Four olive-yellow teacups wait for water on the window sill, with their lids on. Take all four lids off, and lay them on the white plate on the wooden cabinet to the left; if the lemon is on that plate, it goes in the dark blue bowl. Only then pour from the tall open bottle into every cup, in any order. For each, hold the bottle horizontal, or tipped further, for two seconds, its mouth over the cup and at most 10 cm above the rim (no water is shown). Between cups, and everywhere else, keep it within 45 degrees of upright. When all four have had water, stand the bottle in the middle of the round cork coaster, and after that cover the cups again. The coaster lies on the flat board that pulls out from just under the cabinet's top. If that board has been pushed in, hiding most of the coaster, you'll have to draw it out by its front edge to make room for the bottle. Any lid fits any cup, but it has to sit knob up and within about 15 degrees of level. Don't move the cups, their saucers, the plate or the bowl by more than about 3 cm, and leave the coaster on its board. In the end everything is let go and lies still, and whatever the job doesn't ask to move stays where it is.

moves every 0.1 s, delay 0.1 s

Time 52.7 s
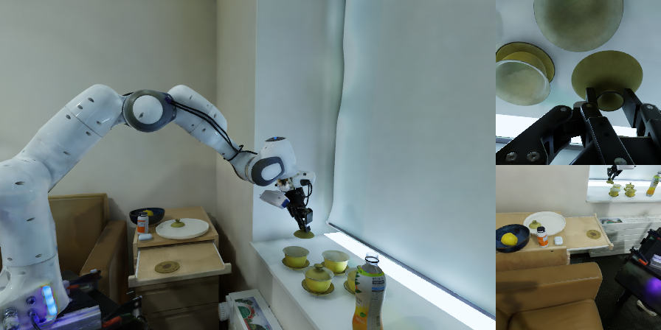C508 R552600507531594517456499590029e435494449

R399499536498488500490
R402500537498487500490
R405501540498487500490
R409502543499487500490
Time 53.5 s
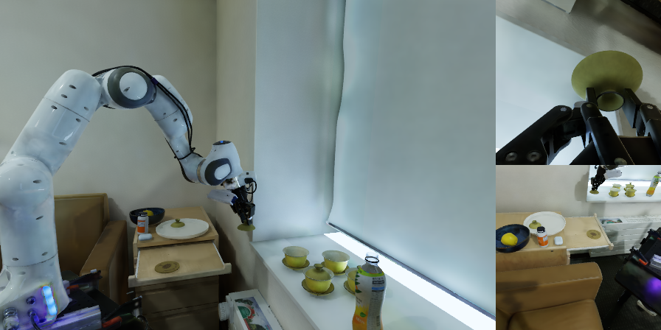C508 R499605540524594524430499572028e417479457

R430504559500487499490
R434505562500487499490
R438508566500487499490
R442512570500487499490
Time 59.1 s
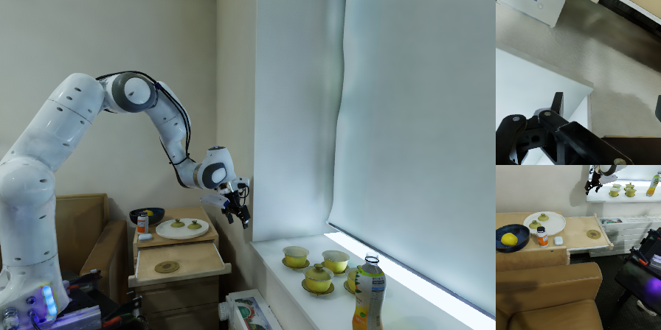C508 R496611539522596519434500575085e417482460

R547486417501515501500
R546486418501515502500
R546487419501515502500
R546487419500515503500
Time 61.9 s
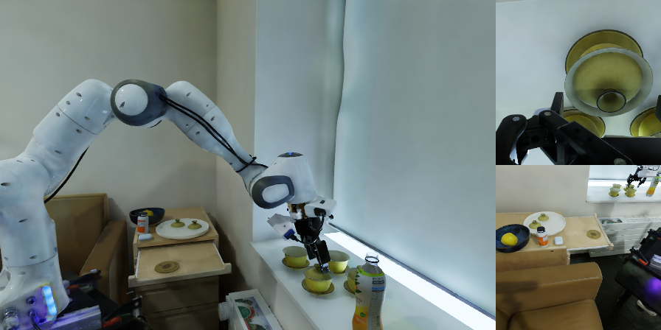C508 R556612454525597505482500598085e439492434

hold
hold
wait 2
R499499499499500500460
R499498499499500500460
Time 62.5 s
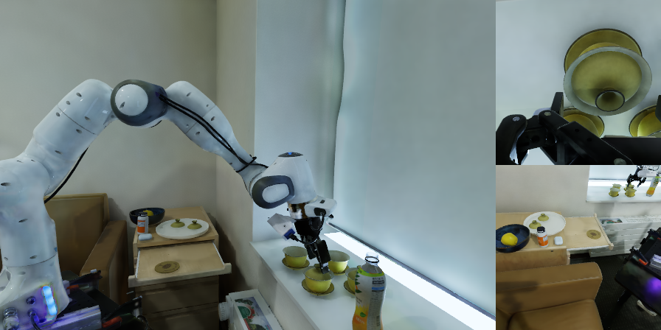C508 R556612454525597505481500598084e439493434

R499498499499500500460
R500497499499500500460
R499498499499500500460
R499498499499500500460
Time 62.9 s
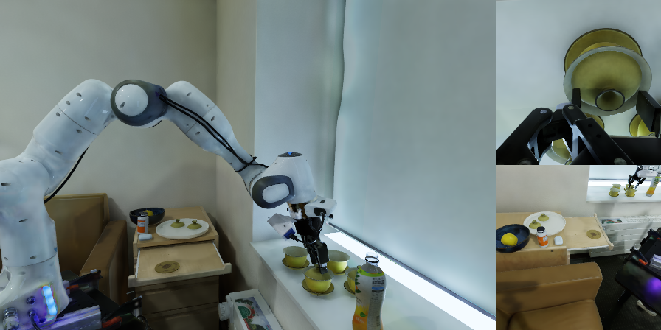C508 R556612454525597505481500598050e439493434

R499498499499500500460
R499498499499500500463
R499498499499500500472
R499498499499500500472
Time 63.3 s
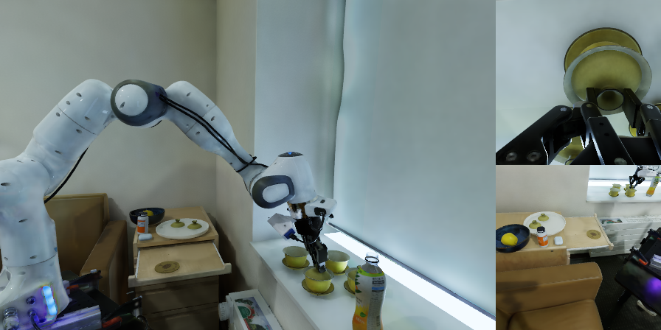C508 R556612454525597505481500598028e439493434

R499498499499500500472
R499498499
R499498499
R499498499
R499498499
R499499499
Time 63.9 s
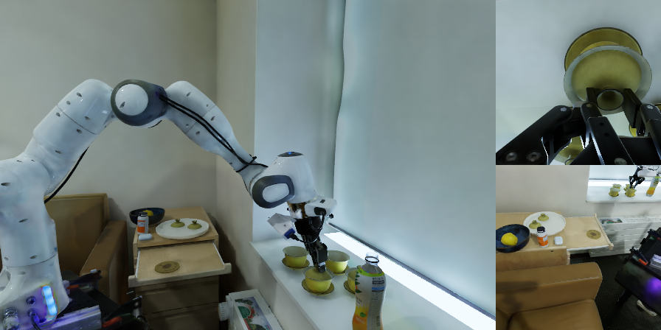C508 R556611454526597505481500598028e439492435

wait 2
R498500500
R498500500
R498494500
R498488500
R494476504
R489467508500500501490
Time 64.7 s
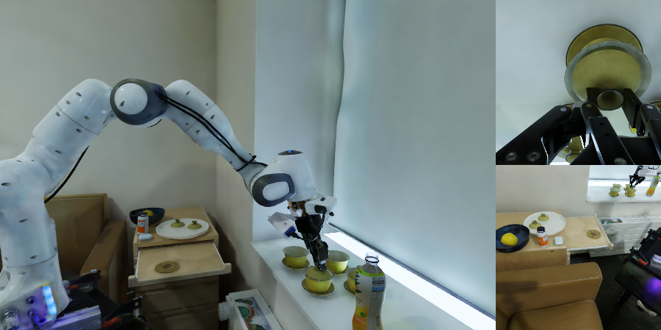C508 R557610454526596504481501598028e438491435

R473468521500498502490
R459472532500496502490
R441482547500493502490
R429490557500490502490
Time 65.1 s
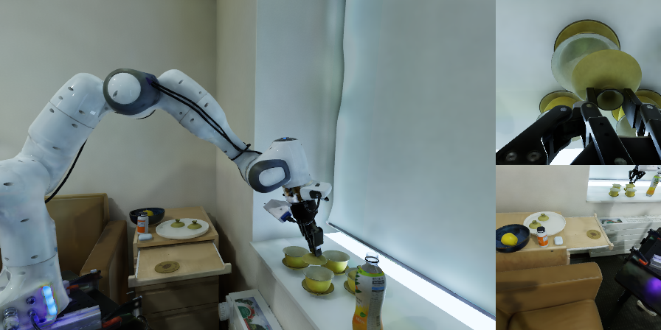C508 R553601460526596505478501597028e433485436

R422496563501488501490
R420499565501487500490
R421501564501487499490
R422502562501486499490
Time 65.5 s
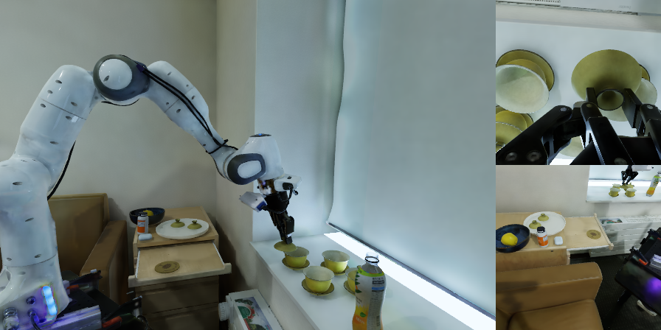C508 R532600480523597508465501594028e423477440

R424503562501485499490
R426503562502484499490
R428504563502484499490
R429504564502484499490
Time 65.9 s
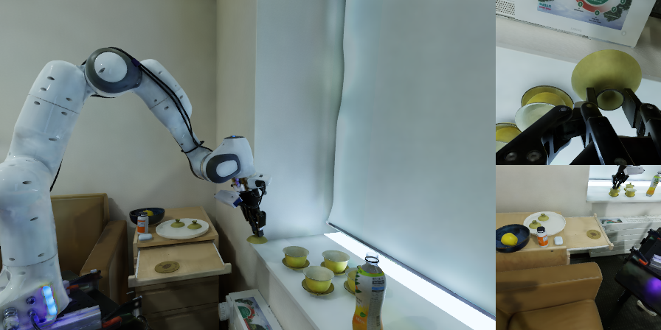C508 R510601500521597512450500587028e415472444

R430504564501483499490
R431505565501483499490
R432505565502483498490
R433506566502483499490
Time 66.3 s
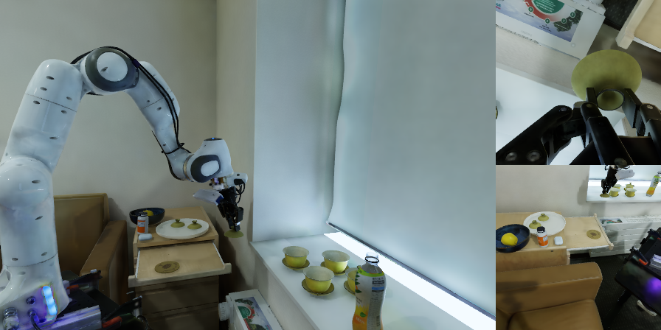C508 R488604520518597515435501576028e409470449

R433507566502483499490
R434507567502483499490
R435509569502483499490
R436512571502483500490
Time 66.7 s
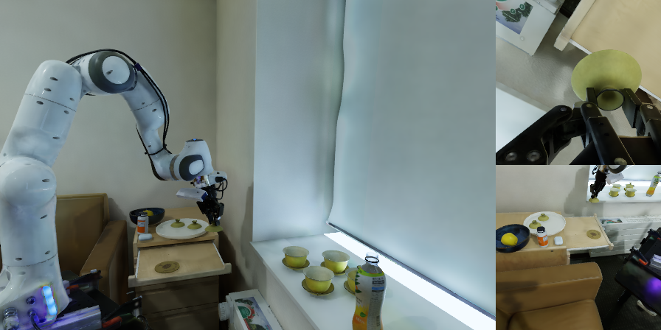C508 R467605539516597518422501562028e405470455

R437514573502483500490
R439515576502484500490
R440517578502485500490
R440517579502485500490
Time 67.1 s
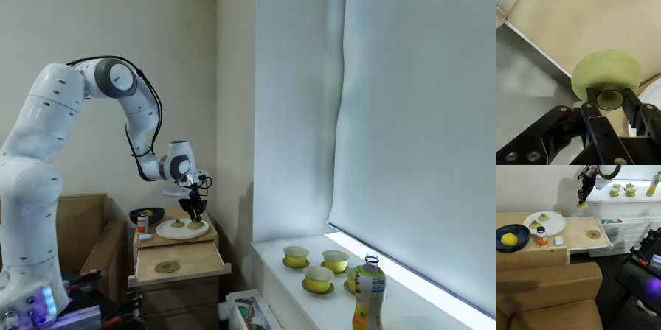C508 R445607558512597521412501547028e401473462

R439519579501486501490
R439519578500486501490
R440521578500488501490
R441523577500489501490
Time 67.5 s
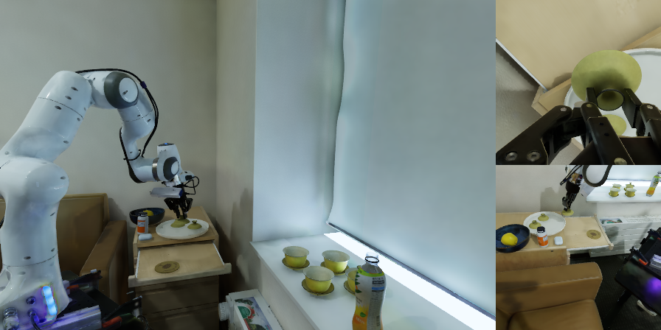C508 R425610578509597524405501532028e397479473

R448528570500491501490
R455533563500492501490
R471539548500495501490
R484543536500497501490
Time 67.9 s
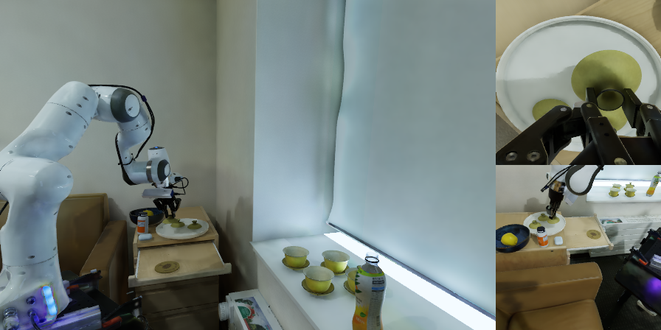C508 R407616595506597525402501521028e394488483

R495539524
R501533518
R503525514
R503519513
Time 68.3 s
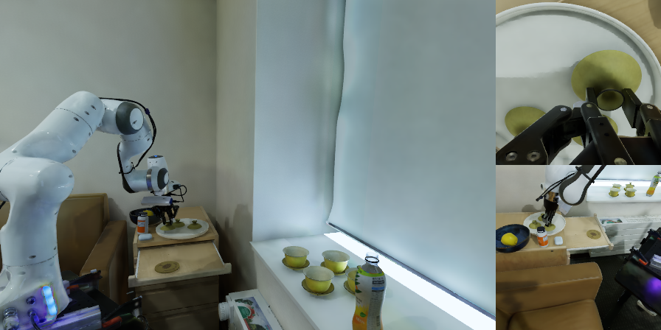C508 R404626599505597523402501518028e393497489

R502512512
R501508512
R501506512
R501505511
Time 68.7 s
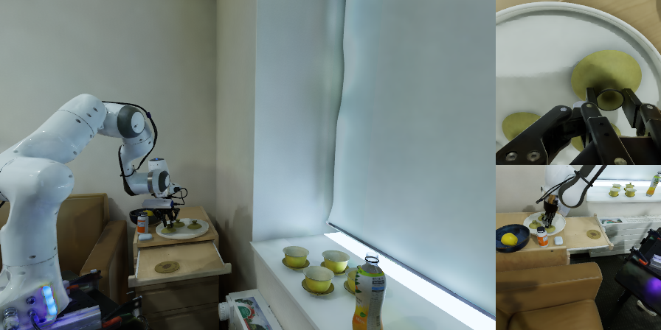C508 R404628600505597523402501518028e394499490

R501505510
R501506510
R500506509
R500505507
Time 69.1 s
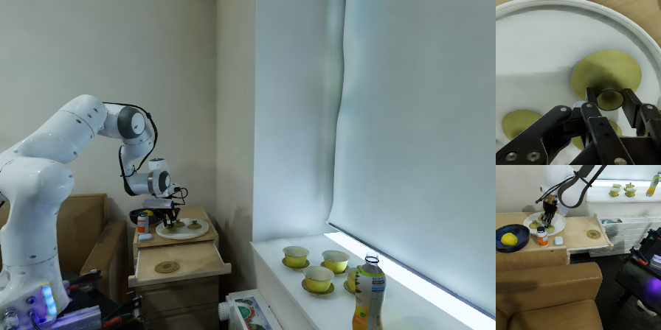C508 R405629601505597524402501518028e394500490

R500503504
hold
hold
R500501498
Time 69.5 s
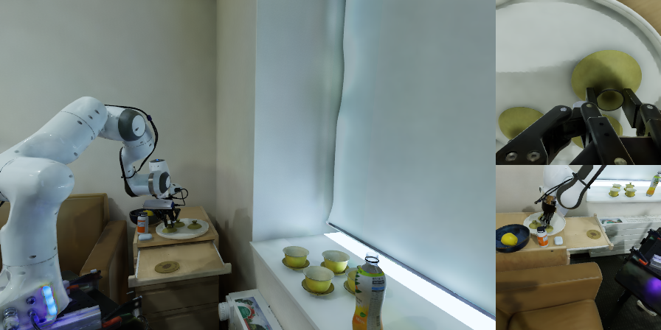C508 R405629603505597525402500519028e394501491

R500501498
R500501498
R500501498
R500501498
R500501498
R500501498
R500501498
R500501498500500500540
R500500498500500500540
R500500498500500500540
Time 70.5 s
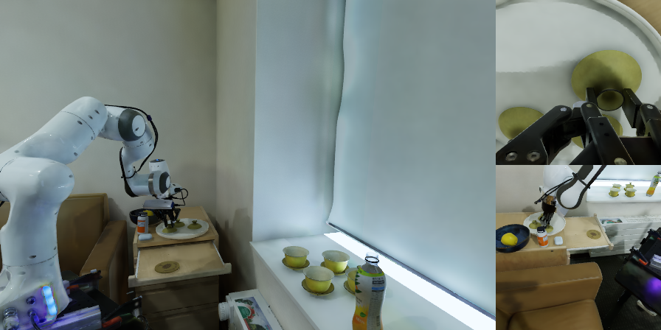C508 R405630603505597525402500519032e394502491

R499498499500500500540
R499489501501500500540
R499482501501500500531
R507472495501501500523
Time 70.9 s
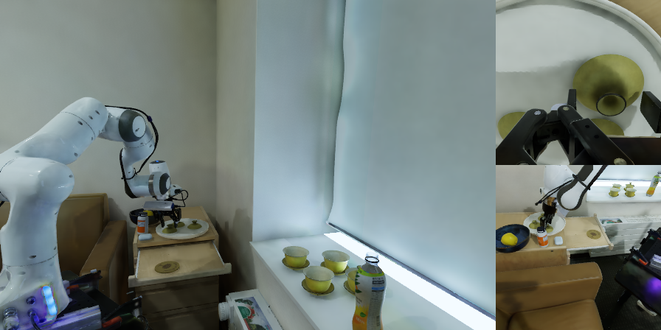C508 R405631602505597525402500519066e394502491

R515463489500502500515
R534462473500505500506
R551465458499507500500
R567471443499509500500
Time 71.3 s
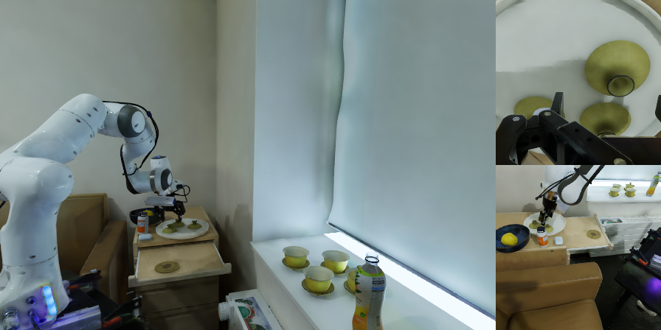C508 R410624602507596526402501521085e395498488

R575476435500511501500
R576479431500511501500
R574481430501511501500
R570481430501512501500
